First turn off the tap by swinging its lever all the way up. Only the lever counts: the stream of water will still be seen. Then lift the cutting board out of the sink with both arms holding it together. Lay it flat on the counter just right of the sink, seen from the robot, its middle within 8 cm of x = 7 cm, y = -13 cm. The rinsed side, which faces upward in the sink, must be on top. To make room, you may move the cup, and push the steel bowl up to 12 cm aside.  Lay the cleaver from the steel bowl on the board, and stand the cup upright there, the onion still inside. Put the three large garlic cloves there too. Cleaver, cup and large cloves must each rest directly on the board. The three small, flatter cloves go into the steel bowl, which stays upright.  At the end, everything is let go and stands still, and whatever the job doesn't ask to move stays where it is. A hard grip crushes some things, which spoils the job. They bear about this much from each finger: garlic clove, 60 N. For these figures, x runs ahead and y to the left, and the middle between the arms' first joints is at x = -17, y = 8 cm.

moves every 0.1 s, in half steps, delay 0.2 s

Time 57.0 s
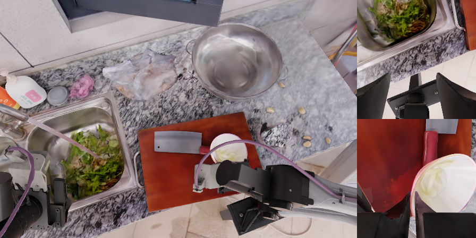C566 R525683292459584536498459591005 L423647273505582558600500491064

R421520444507468503496
R444522457508472501496
R468526477509482499496
R482528487509490499496
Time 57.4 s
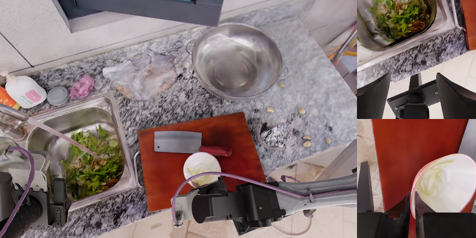C566 R510688281452583527480460589005 L423647273505582558600500491064

R493530495508496497496
R498530499507498498496
R499520502507500498496
R501508503507500498496
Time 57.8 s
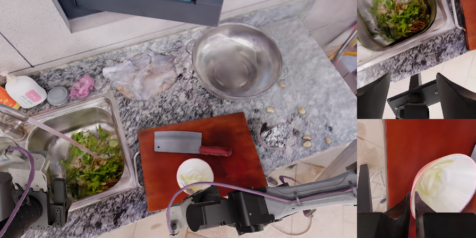C566 R508693278451583525476459588005 L423647273505582558600500491064

R499500504508500501496
R497498503506498500496
R499498504506498500496
R499498504506500500496
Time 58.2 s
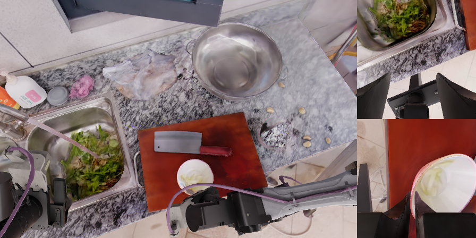C566 R508695278451584526476459588005 L423647273505582558600500491064

R499498502506500500496
R499498504
R499498504
R499498504
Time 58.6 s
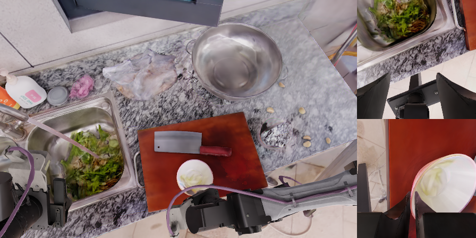C566 R508695278451583527475458587005 L423647273505582558600500491064

hold
hold
hold
hold
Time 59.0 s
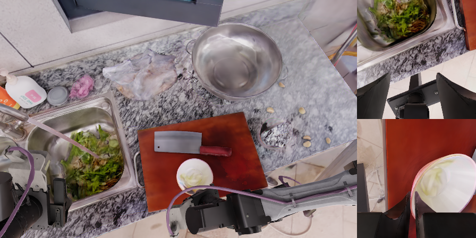C566 R508694279451583528476456587005 L423647273505582558600500491064

R500500500500500500540
R500498500500500500540
R501498498498498499534
R501500496498498499507
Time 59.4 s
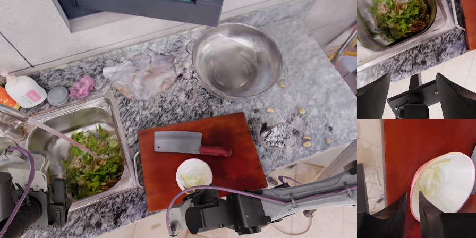C566 R508694279451582529476456586029 L423647273505582558600500491064

R503478486
R504458474
R505438476493510506500
R501426485491524514500
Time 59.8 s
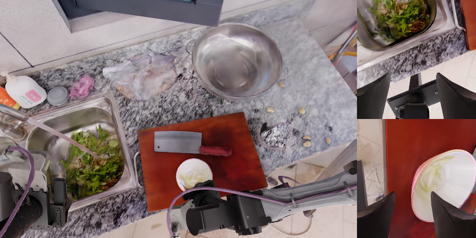C566 R510694278455584529471456585050 L423647273505582558600500491064

R518444513484552515500
R530458535478574519500
R540470552473590520500
R544474559472596522500
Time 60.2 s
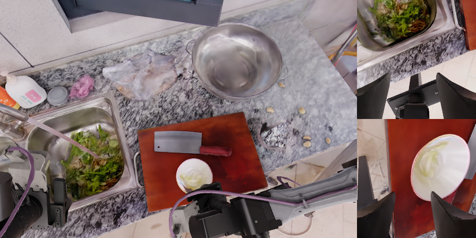C566 R514686279459585533487459590050 L423647273505582558600500491064

R549476563472598522500
R552478565472596522500
R555480564474594522500
R554482561474590522500
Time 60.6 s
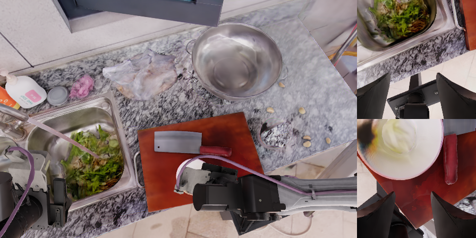C566 R525684291475587542537469588050 L423647273505582558600500491064

R546484552477588526500
R537486542481588527500
R534486539485588528500
R533486543487590529500
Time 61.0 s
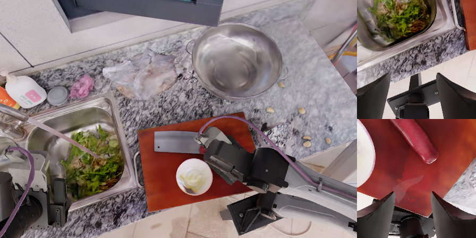C566 R535684302489590542577481561050 L423647273505582558600500491064

R536486546485592528500
R537488548485592528500
R538488551487590527500
R538488553489590528500
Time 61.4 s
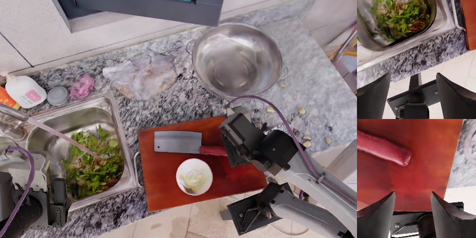C566 R543683309499592540597491522050 L423647273505582558600500491064

R539488555489590528500
R538488557490592526500
R536490557492592527500
R537490555492594527500
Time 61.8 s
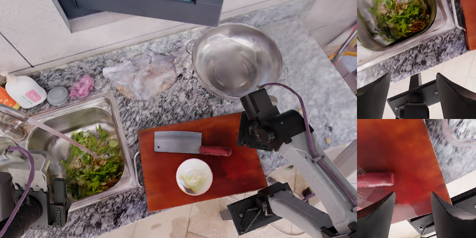C566 R552684317509595531597500474050 L423647273505582558600500491064

R535492554493596525500
R534492556493598525500
R539494560494598526500
R546496565495600524500
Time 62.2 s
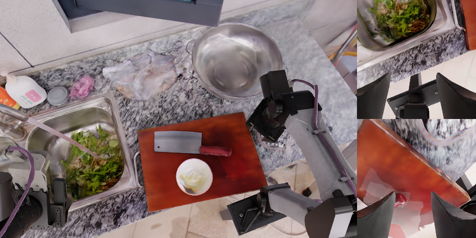C566 R560684326513598518569504428050 L423647273505582558600500491064

R559504580495600524500
R571514595495600524500
R574524597495600524500
R570528591498600523500
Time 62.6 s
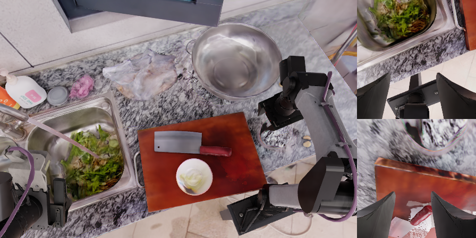C566 R569686336511599508531504405050 L423647273505582558600500491064

R558530578498596521500
R551534569498592521500
R536558552501566515500
R527580542505542510500
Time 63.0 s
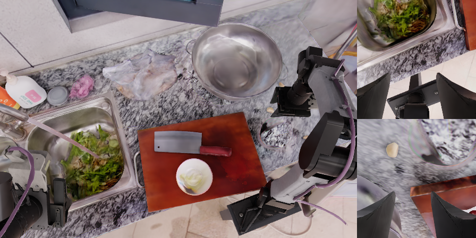C566 R580694350503600498478499402050 L423647273505582558600500491064

R512580520502522507500
R503580493493514508500
R501566485493510508500
R502556488495510507500
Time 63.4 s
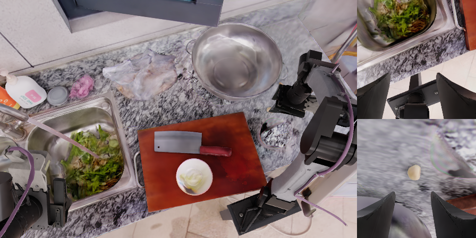C566 R583705356502600502465502406050 L423647273505582558600500491064

R502538488495508507500
R502524488495508507500
R504514491495508507500
R504512491496508505500
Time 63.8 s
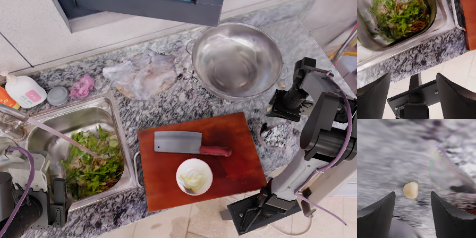C566 R583711356501600501464502407050 L423647273505582558600500491064

R504512491496508505500
R504510491496508505500
R501510492496506505500
R500506496499504504500
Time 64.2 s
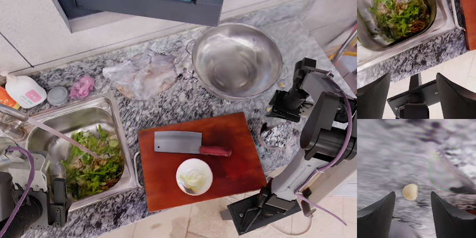C566 R584711356501600501463501407050 L423647273505582558600500491064

R499504497
hold
hold
hold
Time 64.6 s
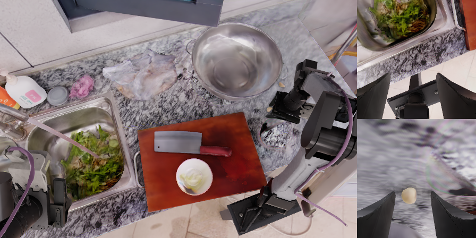C566 R584712355499600500461499408050 L423647273505582558600500491064

R499500497500500500460
R499500497500500500460
R501502498498500499468
R502500501499500497483
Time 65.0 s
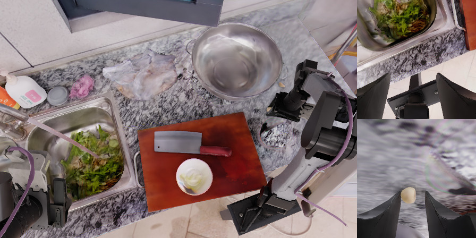C566 R583712355498600500461499408026 L423647273505582558600500491064

R502500501499500497483
R502500501499500497483
R502474501
R502446501
R483408478503492497490
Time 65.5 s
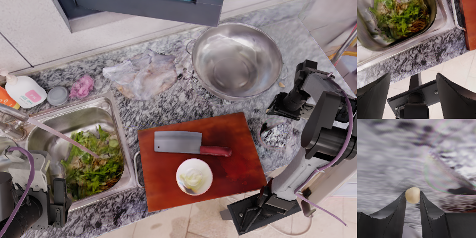C566 R583712355498600499460498408019 L423647273505582558600500491064

R466374472513484494490
R429382445520470493490
R393416423519458494490
R359464416508436497490
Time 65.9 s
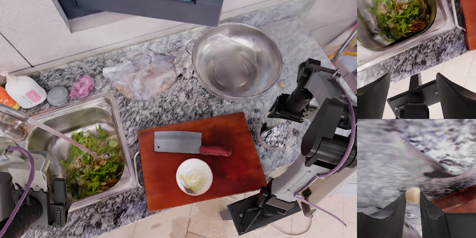C566 R578699347497600497464497407019 L423647273505582558600500491064

R347486429503422497490
R380516456503434497490
R416538472503454497490
R461540489505476498490
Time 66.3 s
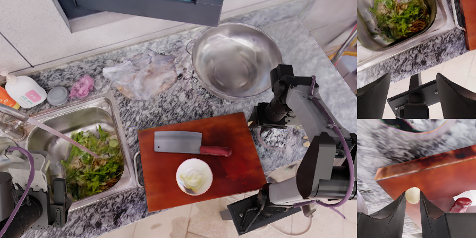C566 R556697334498600498494497400019 L423647273505582558600500491064

R483536494503486499490
R497520497501492498490
R496508499501494498490
R497496503503494499490
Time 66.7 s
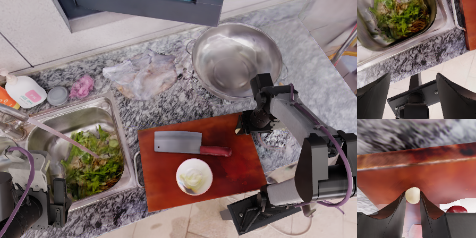C566 R549705331498600498506498400019 L423647273505582558600500491064

R497496503503494499490
R497496503503494499490
R497496503503494499490
R497496503503494499490
R497496503503494499490
R499496504
R500496504
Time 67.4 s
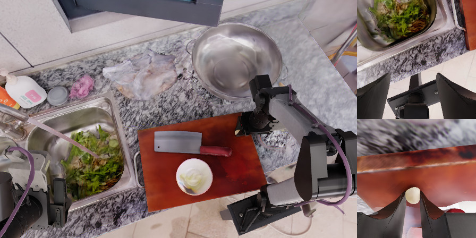C566 R549705331498600498508498400019 L423647273505582558600500491064

R500496504
R500496504
R500496504
R500496504
R500496504
R500496504
R500496504
R500496504
R500496504
R500496504
R500496504
R499496504
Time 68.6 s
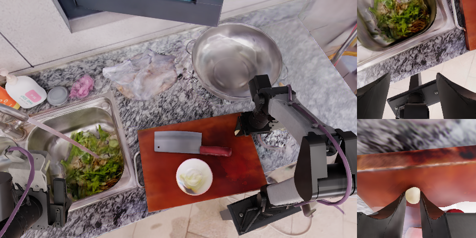C566 R549705331499600498509498400019 L423647273505582558600500491064

hold
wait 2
R498498499500500500532
R498498499500500500532
R500472500500500500526
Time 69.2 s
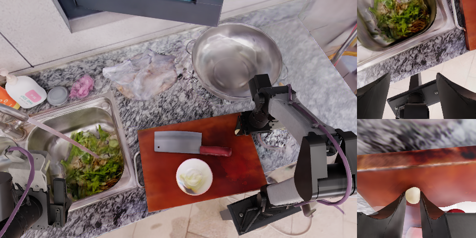C566 R549705332499600499509499400024 L423647273505582558600500491064

R504448501
R535440514508478501500
R568448524515454501500
R604466525517428500500
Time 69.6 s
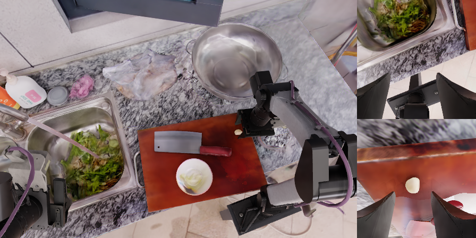C566 R550698333499600500511500401050 L423647273505582558600500491064

R618476522518410498500
R623484521518396498500
R621492525518390498500
R616504523515386493500
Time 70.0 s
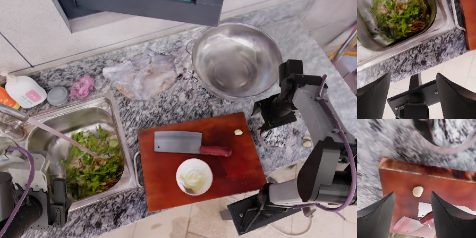C566 R569691339499599512541512410050 L423647273505582558600500491064

R609510522515386489500
R604512525516386485500
R604514525516390480500
R604518525517392479500
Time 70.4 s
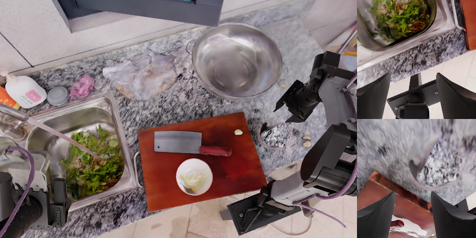C566 R586690344497598519577514438050 L423647273505582558600500491064

R604520525517392477500
R591528526517396479500
R578534526516398480500
R552564533511426489500
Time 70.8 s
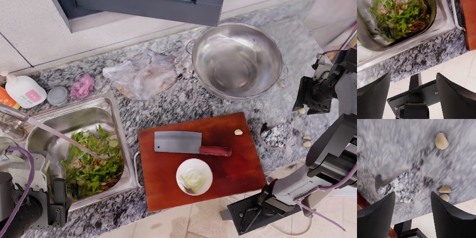C566 R603691348498596528598507484050 L423647273505582558600500491064

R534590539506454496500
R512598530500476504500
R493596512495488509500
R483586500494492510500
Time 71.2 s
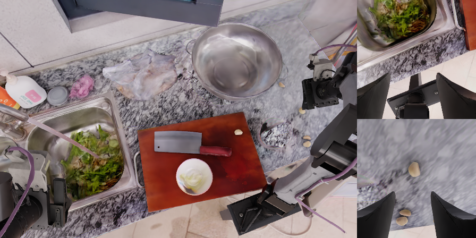C566 R614699357498594535598495519050 L423647273505582558600500491064

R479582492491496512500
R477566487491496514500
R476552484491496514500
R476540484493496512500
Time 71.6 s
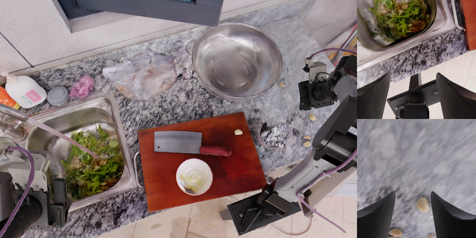C566 R616706359498593536598494520050 L423647273505582558600500491064

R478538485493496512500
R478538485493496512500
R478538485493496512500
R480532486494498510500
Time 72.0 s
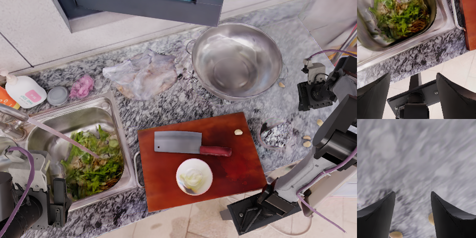C566 R615708359497594535598495520050 L423647273505582558600500491064

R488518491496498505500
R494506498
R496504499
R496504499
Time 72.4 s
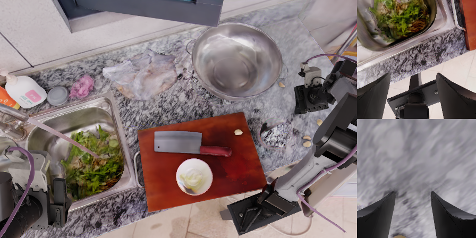C566 R613711357493594533598500521050 L423647273505582558600500491064

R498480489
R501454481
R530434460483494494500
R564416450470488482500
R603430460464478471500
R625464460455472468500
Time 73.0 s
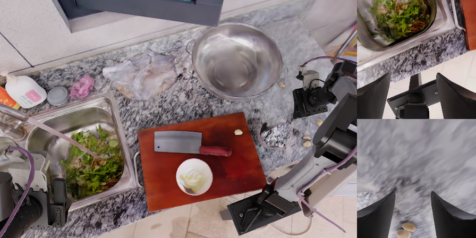C566 R610708351487597521597508524050 L423647273505582558600500491064

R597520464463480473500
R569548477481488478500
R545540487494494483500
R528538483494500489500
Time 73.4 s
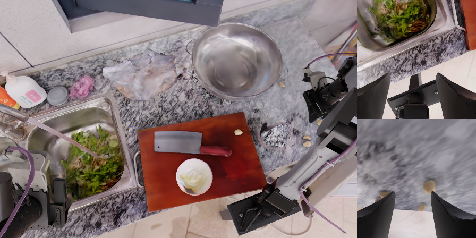C566 R622706346494600502594505535050 L423647273505582558600500491064

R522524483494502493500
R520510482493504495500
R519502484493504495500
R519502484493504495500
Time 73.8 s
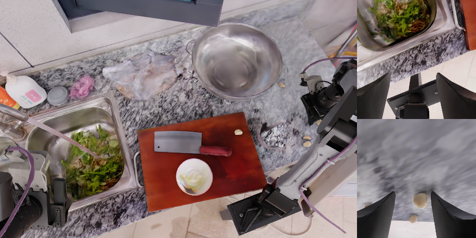C566 R624712346497600502593502538050 L423647273505582558600500491064

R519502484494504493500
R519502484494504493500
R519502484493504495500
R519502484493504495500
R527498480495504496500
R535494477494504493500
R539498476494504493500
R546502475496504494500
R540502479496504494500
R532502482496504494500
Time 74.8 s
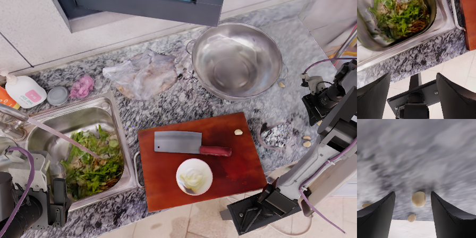C566 R626712345497600501593502538050 L423647273505582558600500491064

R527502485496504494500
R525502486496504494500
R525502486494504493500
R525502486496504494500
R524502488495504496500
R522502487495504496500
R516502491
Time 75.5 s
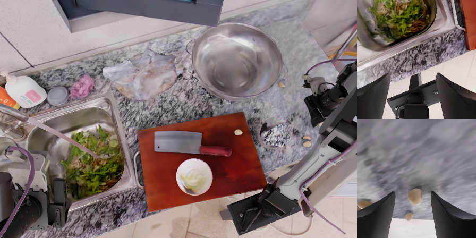C566 R627712344498600501593502537050 L423647273505582558600500491064

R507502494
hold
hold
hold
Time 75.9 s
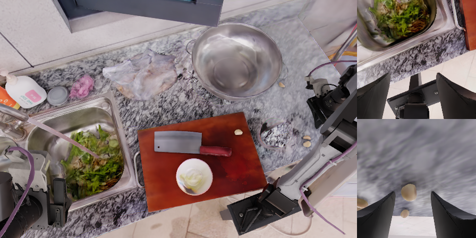C566 R629712343500600499593500537050 L423647273505582558600500491064

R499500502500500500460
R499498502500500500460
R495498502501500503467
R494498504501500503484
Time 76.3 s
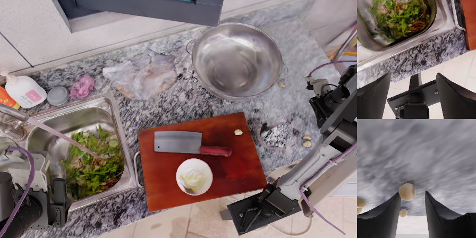C566 R630712343501600499593499537025 L423647273505582558600500491064

R494472504501500503484
R494446504503500503484
R467410496506494500490
R444382496512486496490
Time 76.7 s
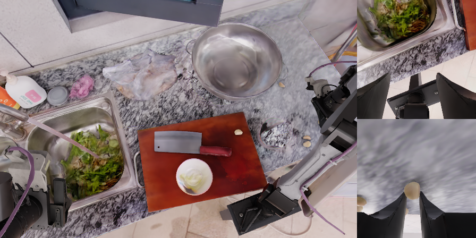C566 R629711341498600495593503536018 L423647273505582558600500491064

R396384480515474495490
R358402469517464494490
R330436457512456496490
R327456449511456498490
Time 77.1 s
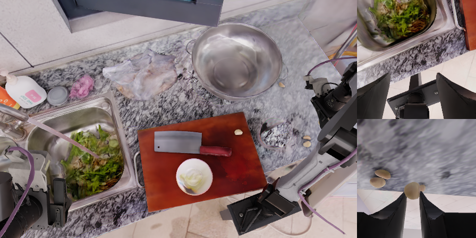C566 R620700336499600495591503542017 L423647273505582558600500491064

R332468447511446500490
R335474445511438500490
R335484444510426502490
R334494441507418503490
